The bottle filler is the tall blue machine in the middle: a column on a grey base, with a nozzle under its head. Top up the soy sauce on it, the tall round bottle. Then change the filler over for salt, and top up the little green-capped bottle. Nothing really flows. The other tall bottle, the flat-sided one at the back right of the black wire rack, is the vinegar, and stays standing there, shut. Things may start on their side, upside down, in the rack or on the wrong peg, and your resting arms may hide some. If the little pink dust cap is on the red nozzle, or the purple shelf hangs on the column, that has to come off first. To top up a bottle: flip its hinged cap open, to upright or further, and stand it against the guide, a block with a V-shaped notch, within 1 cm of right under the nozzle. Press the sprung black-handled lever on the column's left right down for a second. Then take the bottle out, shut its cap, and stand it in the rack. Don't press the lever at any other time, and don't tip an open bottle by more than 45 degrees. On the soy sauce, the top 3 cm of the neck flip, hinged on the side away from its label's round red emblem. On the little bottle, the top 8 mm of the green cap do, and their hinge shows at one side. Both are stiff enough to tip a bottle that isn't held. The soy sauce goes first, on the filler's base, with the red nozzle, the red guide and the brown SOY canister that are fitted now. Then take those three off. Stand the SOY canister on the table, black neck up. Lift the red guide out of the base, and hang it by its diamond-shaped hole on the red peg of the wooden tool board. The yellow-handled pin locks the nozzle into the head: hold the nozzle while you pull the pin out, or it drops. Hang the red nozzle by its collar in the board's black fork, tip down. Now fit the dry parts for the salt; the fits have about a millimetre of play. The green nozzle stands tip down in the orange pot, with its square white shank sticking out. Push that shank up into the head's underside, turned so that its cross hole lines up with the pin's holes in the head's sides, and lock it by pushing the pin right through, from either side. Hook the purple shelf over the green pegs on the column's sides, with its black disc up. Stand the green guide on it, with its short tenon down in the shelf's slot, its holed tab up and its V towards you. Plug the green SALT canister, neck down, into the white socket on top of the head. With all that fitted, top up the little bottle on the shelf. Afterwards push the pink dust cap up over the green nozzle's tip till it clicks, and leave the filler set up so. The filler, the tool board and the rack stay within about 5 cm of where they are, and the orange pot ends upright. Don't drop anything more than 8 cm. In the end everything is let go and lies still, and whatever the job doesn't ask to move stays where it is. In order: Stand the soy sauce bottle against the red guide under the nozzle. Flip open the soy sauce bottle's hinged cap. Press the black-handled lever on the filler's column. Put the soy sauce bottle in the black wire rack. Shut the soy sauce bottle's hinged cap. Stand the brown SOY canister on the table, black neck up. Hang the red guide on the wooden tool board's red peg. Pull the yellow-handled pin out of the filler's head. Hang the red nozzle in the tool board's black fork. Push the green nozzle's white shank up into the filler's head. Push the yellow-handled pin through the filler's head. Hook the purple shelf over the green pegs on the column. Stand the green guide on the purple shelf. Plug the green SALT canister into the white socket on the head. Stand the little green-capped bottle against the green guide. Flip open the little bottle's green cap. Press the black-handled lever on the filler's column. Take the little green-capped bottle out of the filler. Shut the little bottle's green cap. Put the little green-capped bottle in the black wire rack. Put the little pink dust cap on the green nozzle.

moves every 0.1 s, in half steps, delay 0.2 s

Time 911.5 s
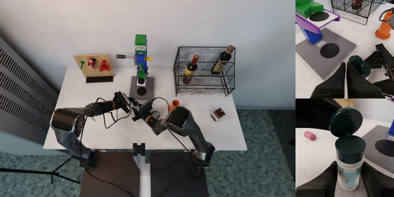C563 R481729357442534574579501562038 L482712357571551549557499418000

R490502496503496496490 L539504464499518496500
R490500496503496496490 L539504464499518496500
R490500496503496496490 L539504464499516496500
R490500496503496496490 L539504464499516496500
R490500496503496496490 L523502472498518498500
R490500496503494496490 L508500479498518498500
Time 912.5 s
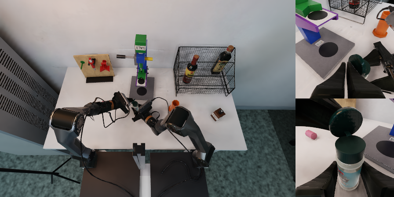C563 R481729356441534573577499563038 L480712356573552544553497415000

L511472494503506496500
L513474496505506497500
L521476494507506497500
L530474489507506497500
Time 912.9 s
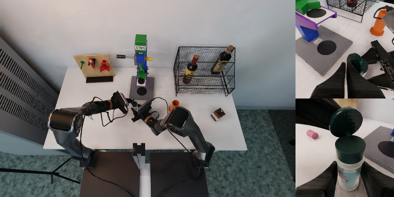C563 R480729356441534573577499564038 L479711355574553542552495415000

L537476484507506497500
L544476481505506495500
L547482476505508495500
L545490473505508497500
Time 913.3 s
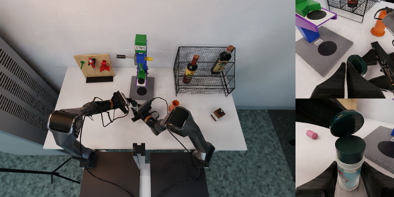C563 R480729357441534573578499563038 L482710354574552543553496415000

L534494478504506499500
L527496484
L515494495
L508494499
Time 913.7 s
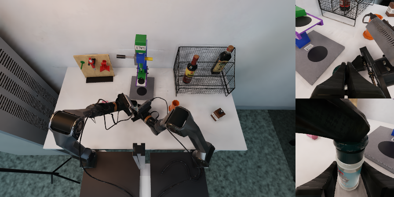C563 R480729357441534573577499563038 L488710350576551541549496413000

L504494503
L502494500
L502500502
L502506502
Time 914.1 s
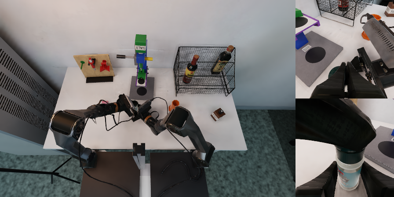C563 R480729357441534573577499563038 L488710350576551541549496413000

L502508502
L502512500
L502516498
L502516498
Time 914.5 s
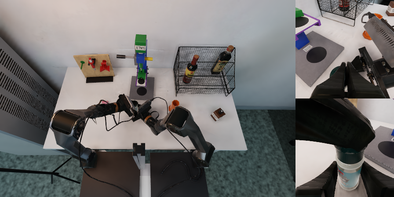C563 R480729357441534573577499563038 L488710351576550542550498413000

L500514498
L499514496
L499514496
L499514496
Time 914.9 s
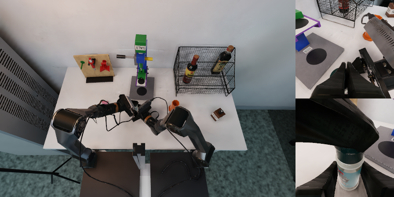C563 R480729357441534573577499563038 L489711351576549542549498413000

L499514496
L499514496
L497512495
L497512495
L497512495
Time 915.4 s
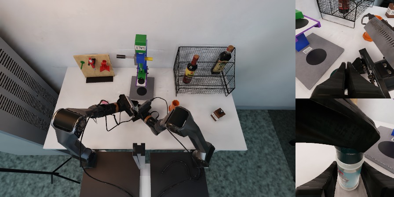C563 R480729357441534573577499563038 L489711351577548543549498413000

L497512495
R502502500500500500529 L497510495
R502500500500500500529 L497510495
R500500500500500500521 L497510495
L497510495
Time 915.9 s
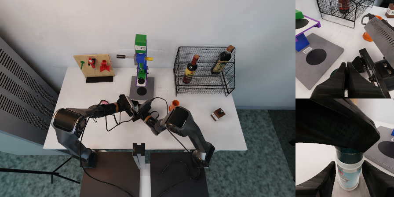C563 R480729357441534573577499563062 L489711351577548543549498413000

L497512495
L497512495
L497510495
L497510495
L497510495
L494484497
L492456497
R518492479 L488456500490490500540
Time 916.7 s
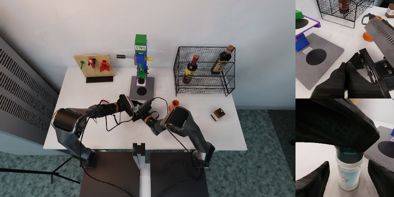C563 R480729357441534573577499563065 L489711351577548542550497413000

R538482458 L488458508489480496540
R533480461 L496460513495482491540
R528476468496500501500 L495464515492476488523
R527474474492500499500 L489468516488468486509
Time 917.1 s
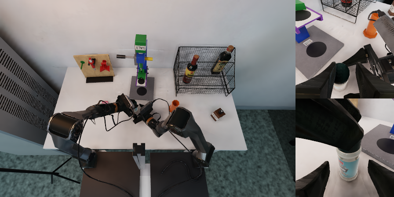C563 R484729351440535572576497565065 L486710350572555543556491418045

R519478483487496496500 L480472519482460485500
R510488492483494493500 L476474522483456483500
R502496498483494491500 L472476523483454483500
R502496502485496493500 L470476523483454483500
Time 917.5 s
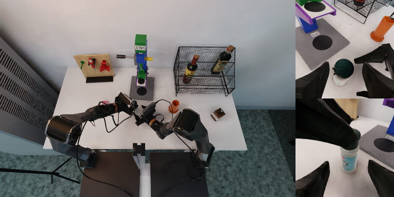C563 R486725348439539569575499566065 L483710352565558549570480432054

R497490506487496494500 L467476525485454483500
R493484507487494494500 L467476525485454483500
R490476510481492491500 L467478525484454485500
R490468512476490486500 L466478522484454485500
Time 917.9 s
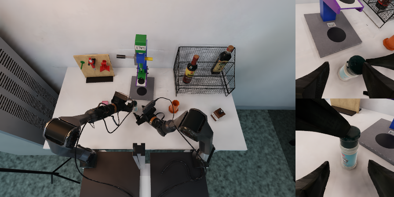C563 R486724349440549563573501568065 L476712356552563557585468458054

R490460512471488479500 L463482524484452485500
R490456510468488474500 L459486523482452487500
R492456509469492470500 L459490523482452489500
R497456506469496466500 L458492521482454489500
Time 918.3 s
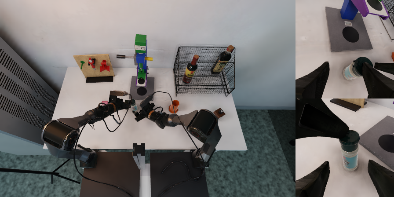C563 R483719350442564551568503573065 L469713359540567562590459486054

R502462502475498467500 L458494519481454491500
R506466503479502468500 L458494517480454488500
R510472502486504473500 L458496519480452488500
R507476497488504478500 L462494522482452489500
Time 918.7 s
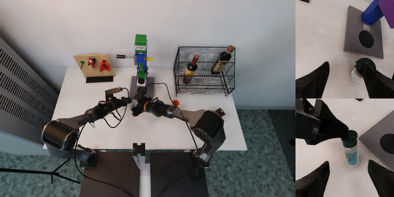C563 R483714351452578541567501574065 L462715360529574561590457510054

R507486495491504482500 L463492524482452487500
R505492495493504484500 L465488526484452487500
R505498497495504491500 L465488526484454487500
R504500499497504495500 L465488526484452487500
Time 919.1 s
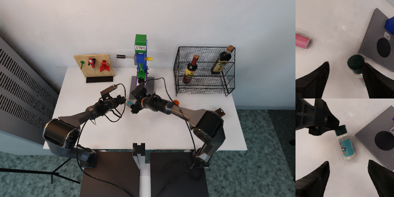C563 R484711351461584538568498574065 L455719361515582555582458539054

L463488524484452487500
L463490524484452487500
L463490524484454487500
L465490524484454487500
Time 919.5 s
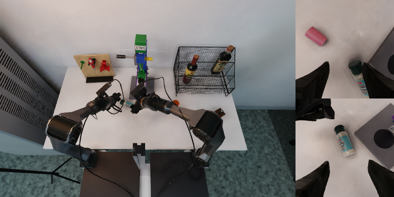C563 R484711351463585538568497573065 L447722362505589545567463564054

L465490524484454487500
L465490524484452487500
L466490522484452487500
L468490523484454489500
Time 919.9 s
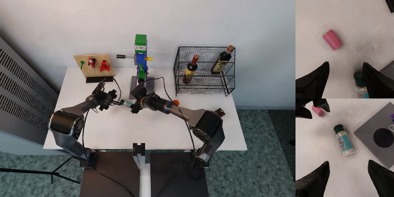C563 R484711351463585538569497572065 L440725363499595533547472584054

L480486521492468490500
L482486521493470493500
L484486522493472493500
L482484523493472493500
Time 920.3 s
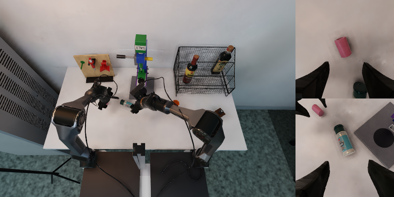C563 R484711351463585538569497572065 L436727363497598521528481594054

L482486519492470490500
L484486520492470490500
L490486521495476493500
L492484521497478493500
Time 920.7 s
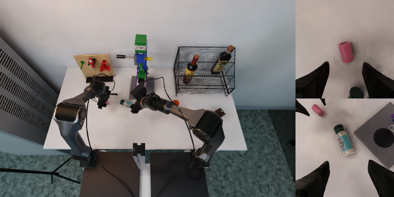C563 R484711351463585538569497572065 L433728363498599511513489598054

L492484521497478493500
L494484521499480494500
L495484519501482496500
L497482520503486496500
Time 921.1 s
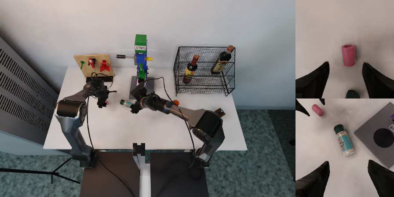C563 R484711351463585538569497572065 L431730363499600504503496600054

L496480522503488496500
L498480522505492497500
L498480522507494497500
L498480522508496499500
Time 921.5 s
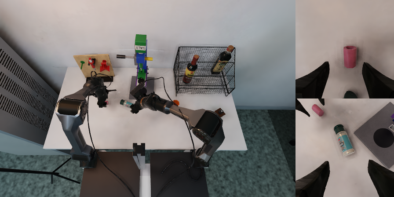C563 R484711351463585538569497572065 L431730362500600501498499600054

L498480522510496500500
L498478522510496500500
L497482518508498499500
L498484514506498499500
